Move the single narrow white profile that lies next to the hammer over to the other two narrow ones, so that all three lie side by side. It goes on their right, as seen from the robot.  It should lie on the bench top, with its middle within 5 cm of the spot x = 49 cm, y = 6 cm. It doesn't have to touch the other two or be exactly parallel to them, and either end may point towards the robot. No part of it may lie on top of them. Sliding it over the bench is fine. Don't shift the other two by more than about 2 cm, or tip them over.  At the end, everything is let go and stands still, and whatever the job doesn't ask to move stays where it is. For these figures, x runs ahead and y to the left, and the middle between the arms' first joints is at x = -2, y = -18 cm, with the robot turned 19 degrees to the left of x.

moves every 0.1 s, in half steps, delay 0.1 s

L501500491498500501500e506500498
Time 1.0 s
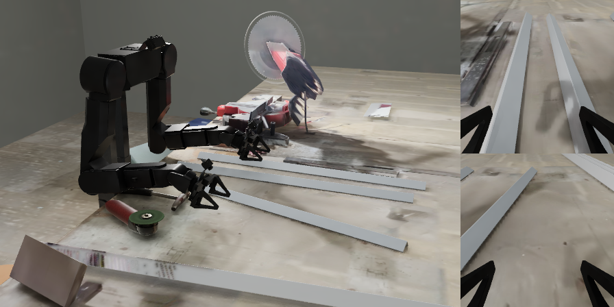C521 R493692631586538467464500407099e377688663 L534691738586538467463503407099e426688791

L505500462493504505500e520502486
L507500421489508510500e542504476
L516494381483512512500e571504461
L514488346482518515500e590500450
L503492327484520521500e601494438
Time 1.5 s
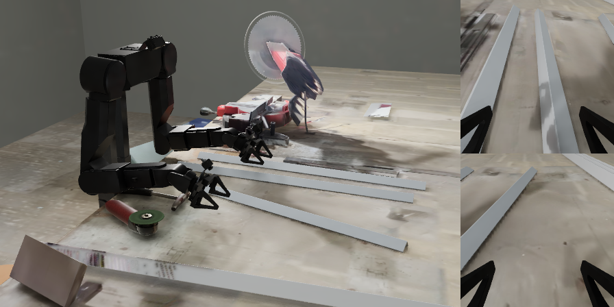C521 R493692631586538467464500407099e377688663 L535692724581543460459491409099e435687787

L488492309488526526500e610484428
L476492305495528527500e619472423
L466492314503528526500e624458419
L455496331513530525500e621446418
L451504354521526522500e613436418
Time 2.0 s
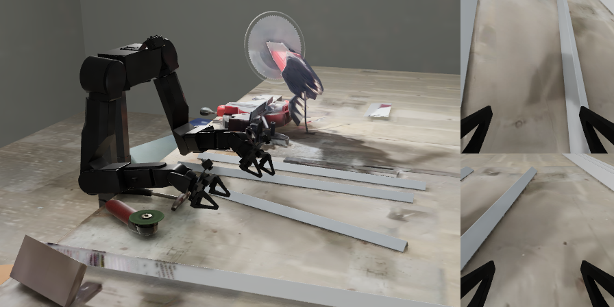C521 R493692631586538467464500407099e377688663 L531691681557560444447474419099e464681771

L456510386528520518500e605426419
L462514414535516513500e593420423
L477516442535510509500e581418430
L490512465534506505500e567420439
L502510487534502500500e554426449
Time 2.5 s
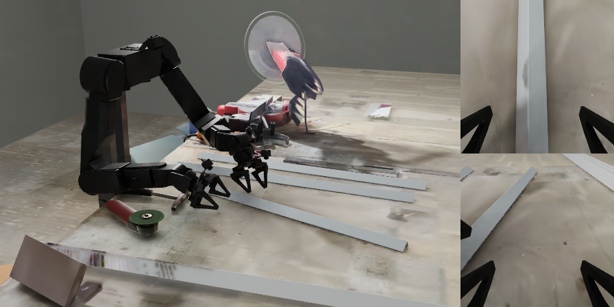C521 R493692631586538467464500407099e377688663 L521695660538582456441484421099e488663755

L507506495529498498500e541436455
L507502495519498495500e527452464
L504498494511500496500e515470476
L500498494e503488486
L498496490
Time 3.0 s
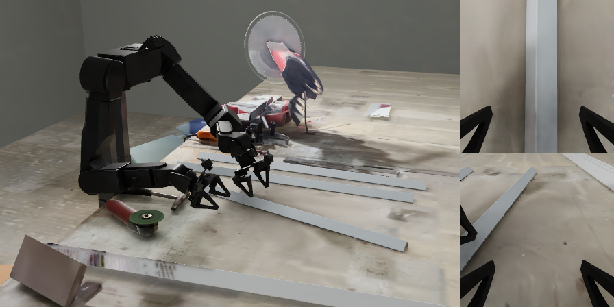C521 R493692631586538467464500407099e377688663 L523697661538589473443500418099e496651747

L495494487
L495494487
L495494487
L496494489
L497494491
L498496494
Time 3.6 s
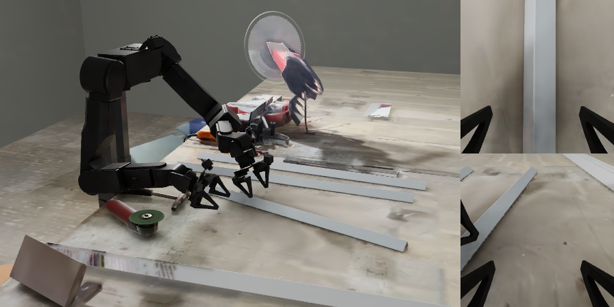C521 R493692631586538467464500407099e377688663 L523697661538589473442500418099e496651746

L501498496
L499498496
hold
L499498496
L499496496
L499496496
L499496496
L499496496
L499496496
L513514483499500498485
L528532471499500498485
L531546474501498504491
L538548486501494504500
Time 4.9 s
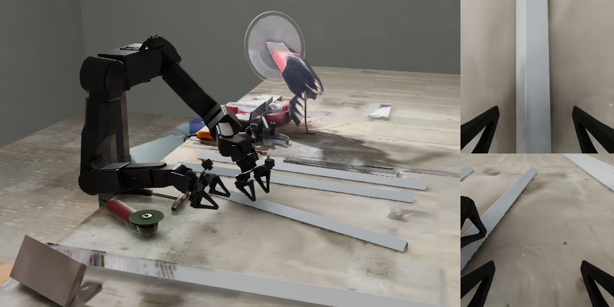C521 R493692631586538467464500407099e377688663 L525700655539588471440500420083e495651742

L537544497503492503500
L529538498503494503500
L522524496
L516516498
L513512500499496503494
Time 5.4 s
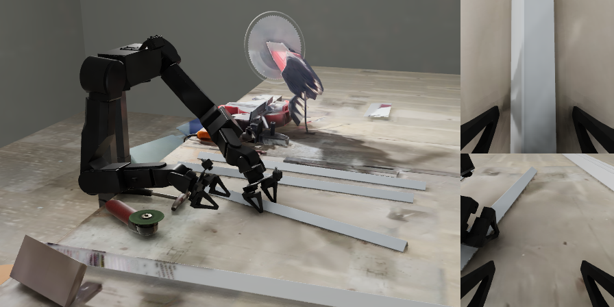C521 R493692631586538467464500407099e377688663 L531708653539588473441501419083e493650736

L509508501499498503494
L506508504501498502460e505490496
L506508506501496502460e506490498
L503508509504500499472
L499510509503498501487
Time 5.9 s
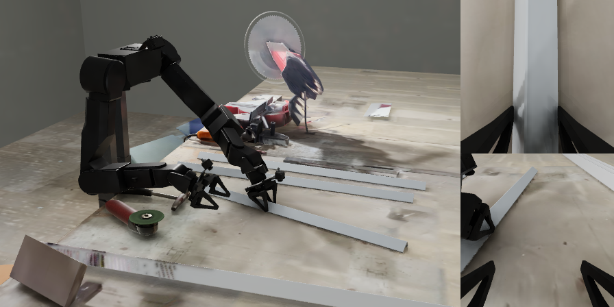C521 R493692631586538467464500407099e377688663 L532708651539588472442499418048e493648735

L499510509503500501487
L499508509501500502487
L497502510
L495494510
L497478510
L503466509
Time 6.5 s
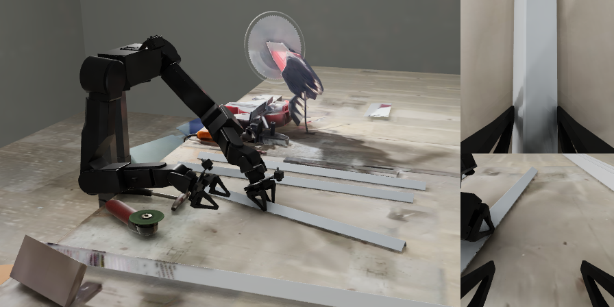C521 R493692631586538467464500407099e377688663 L530707652537589473442499418047e494648735

L510470505
L513478502e512484504
L510490503e510488503
L510494505
L511494507
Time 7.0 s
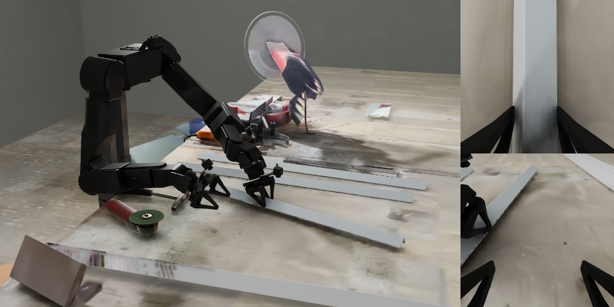C521 R493692631586538467464500407099e377688663 L530704652537589473442499419046e495646736

L511492507
L511492507
L510492505
L510492505
L510492505
L510492505
L510492505
L510494503
L505496502
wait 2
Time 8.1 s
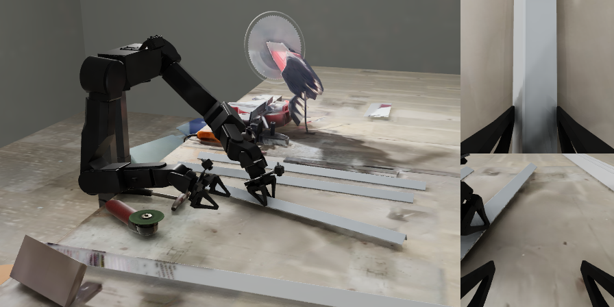C521 R493692631586538467464500407099e377688663 L531703653538589473442499418046e496646737

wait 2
L505500515500496500490
L510500528500494500490
L517504547500492500490
L520506561500488500490
L518508568501486502490
L516506569499486503490
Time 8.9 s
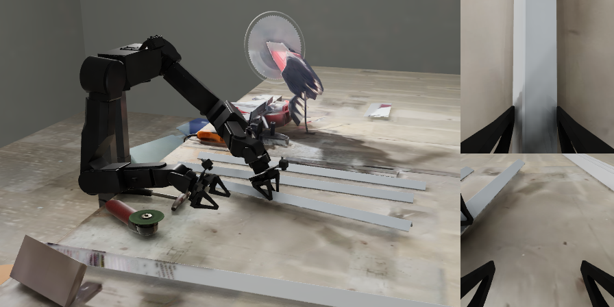C521 R493692631586538467464500407099e377688663 L537701662541588476449501414046e498646744

L503510544499492503490
L504512545499492503490
L509510554499490503490
L507506542498492501490
L513514548501490502490
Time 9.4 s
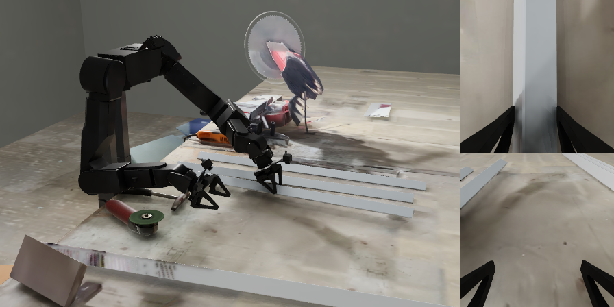C521 R493692631586538467464500407099e377688663 L541701675543588480456501410046e500648755

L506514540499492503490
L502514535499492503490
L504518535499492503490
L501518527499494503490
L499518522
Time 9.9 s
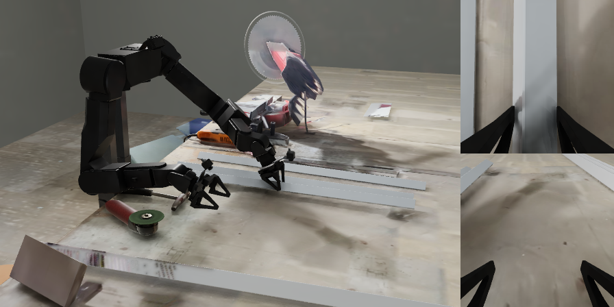C521 R493692631586538467464500407099e377688663 L545703685545588483462501407046e501649761

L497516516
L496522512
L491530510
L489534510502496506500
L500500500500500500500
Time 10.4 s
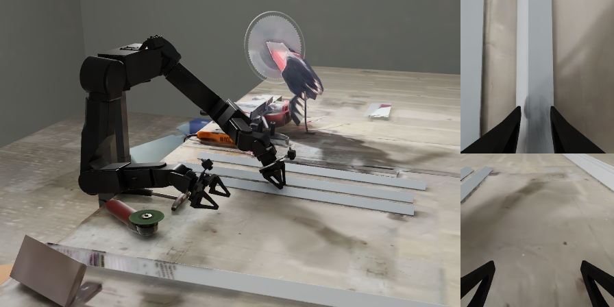C521 R493692631586538467464500407099e377688663 L546703686546587481463500407033e501650763

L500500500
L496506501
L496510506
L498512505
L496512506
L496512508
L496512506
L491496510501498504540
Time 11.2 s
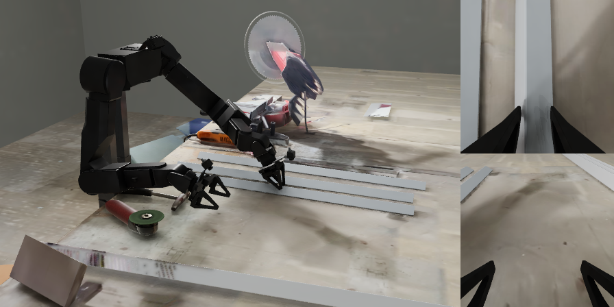C521 R493692631586538467464500407099e377688663 L546703686546587481462500407033e500650764

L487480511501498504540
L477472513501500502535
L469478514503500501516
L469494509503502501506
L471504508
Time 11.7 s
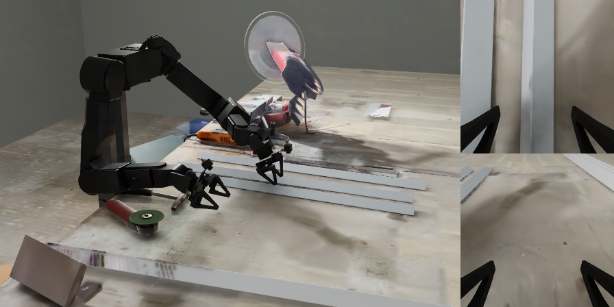C521 R493692631586538467464500407099e377688663 L542697688545588482464500407081e502648766

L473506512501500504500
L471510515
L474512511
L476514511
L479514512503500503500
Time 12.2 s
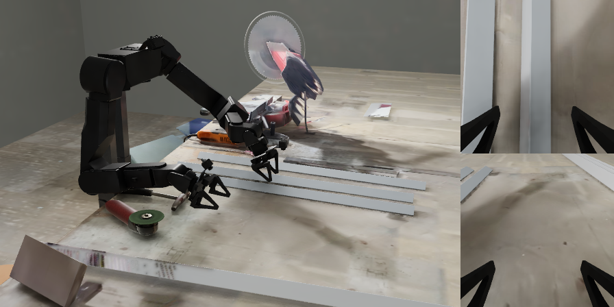C521 R493692631586538467464500407099e377688663 L537694689545587482464499407081e502648768

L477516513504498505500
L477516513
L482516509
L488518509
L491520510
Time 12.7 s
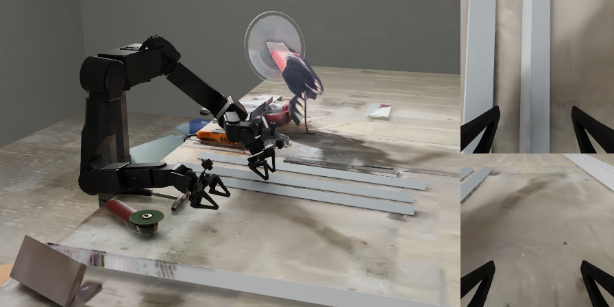C521 R493692631586538467464500407099e377688663 L535693690545588482464499407081e502648769

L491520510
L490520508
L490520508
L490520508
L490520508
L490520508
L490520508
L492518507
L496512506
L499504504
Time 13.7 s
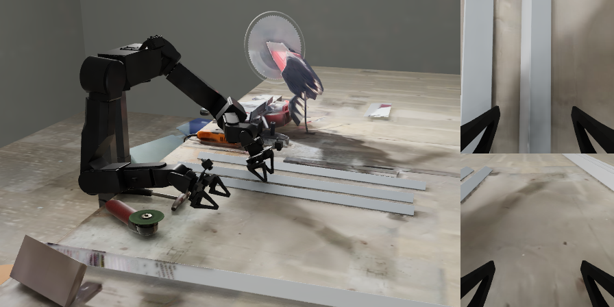C521 R493692631586538467464500407099e377688663 L533695691543588483464500407081e501649769

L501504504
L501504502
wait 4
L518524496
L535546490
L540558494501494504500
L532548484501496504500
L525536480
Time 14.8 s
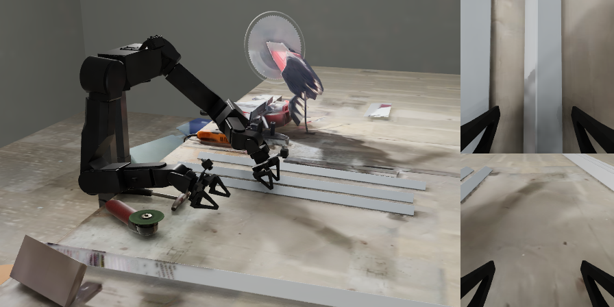C521 R493692631586538467464500407099e377688663 L541705690544588484463502407081e500651767

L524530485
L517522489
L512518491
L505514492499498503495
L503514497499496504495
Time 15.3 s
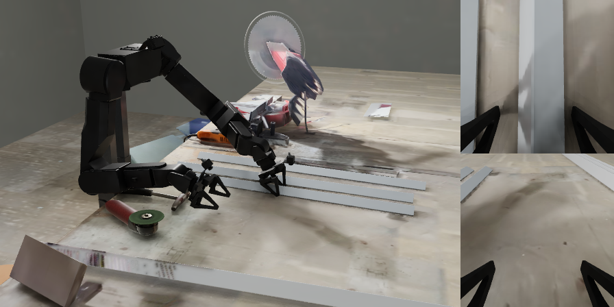C521 R493692631586538467464500407099e377688663 L545708688545588483464501407080e499652764

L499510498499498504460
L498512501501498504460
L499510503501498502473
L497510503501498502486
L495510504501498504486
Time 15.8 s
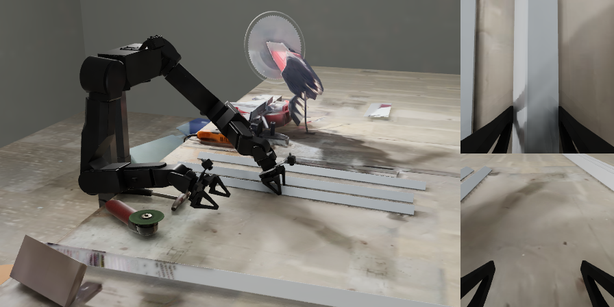C521 R493692631586538467464500407099e377688663 L546708687545588482463500407049e499652763

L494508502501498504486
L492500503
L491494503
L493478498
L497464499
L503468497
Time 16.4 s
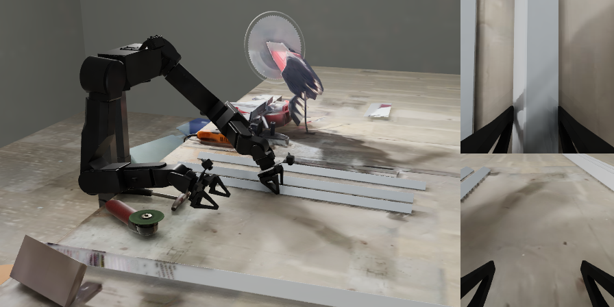C521 R493692631586538467464500407099e377688663 L543708688542589484465500406048e499652764

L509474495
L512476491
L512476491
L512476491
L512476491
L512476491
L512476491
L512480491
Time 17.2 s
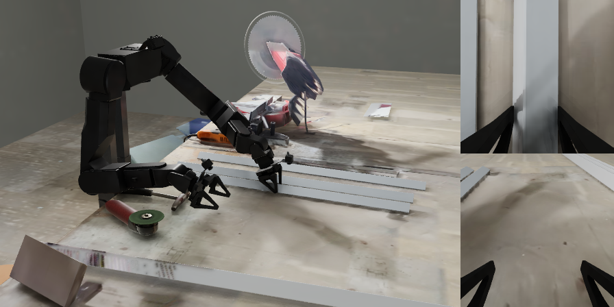C521 R493692631586538467464500407099e377688663 L542707689541590485464500407048e499651764

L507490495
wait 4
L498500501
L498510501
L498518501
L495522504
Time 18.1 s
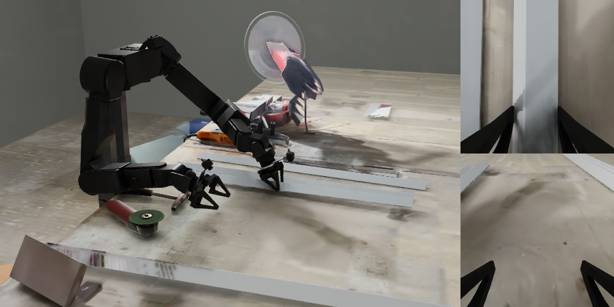C521 R493692631586538467464500407099e377688663 L544705688543589483464500407047e500651764

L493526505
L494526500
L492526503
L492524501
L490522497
